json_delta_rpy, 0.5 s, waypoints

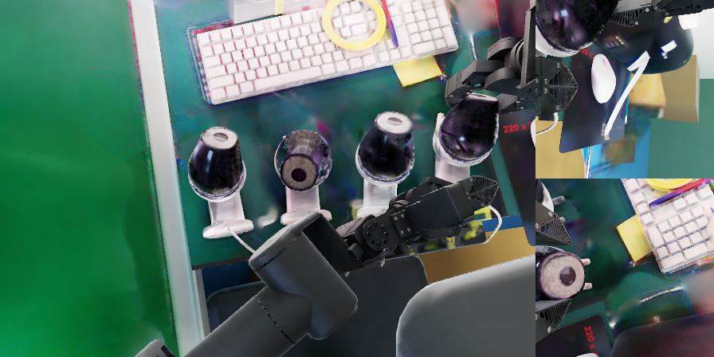R 341 -230 105, 2 5 -100, -32 -95 -5, 62. L 217 -221 82, 19 -91 -37, -98 -20 -1, 0. Camera 153 116 832, 17 -3 -98, -16 -99 0

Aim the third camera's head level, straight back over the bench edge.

{"right": {"position": {"x": -12.8, "y": -19.6, "z": -4.1}, "rotation": {"roll": 0.4, "pitch": 5.5, "yaw": -31.5}, "grip": 0.47}, "left": {"position": {"x": -1.6, "y": 3.2, "z": -13.0}, "rotation": {"roll": 1.6, "pitch": 0.5, "yaw": 0.2}}}
